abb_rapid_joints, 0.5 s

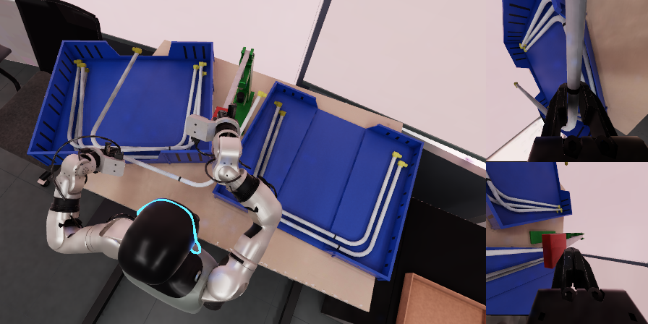R joints -107 -28 43 5 -21 53 70, 374 59 354, 73 49 -49, 52 8 85, 0. L joints 26 58 56 -16 12 -14 -72, 206 353 153, 66 -2 -75, -75 -4 -66, 13. Camera 20 -142 964, 38 14 -92, 43 -90 4
T_ROB_R: MoveAbsJ [-107.1,-28.0,43.0,5.0,-20.5,53.5,70.5], vmax, fine, tool0;
T_ROB_R: g_MoveTo 0.0;
T_ROB_L: MoveAbsJ [26.4,57.8,56.3,-16.4,12.5,-14.1,-72.0], vmax, fine, tool0;
T_ROB_L: g_MoveTo 12.5;

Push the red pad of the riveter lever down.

T_ROB_L: MoveAbsJ [26.6,57.2,55.3,-9.2,14.0,-20.5,-69.1], vmax, fine, tool0;
T_ROB_L: g_MoveTo 0.0;
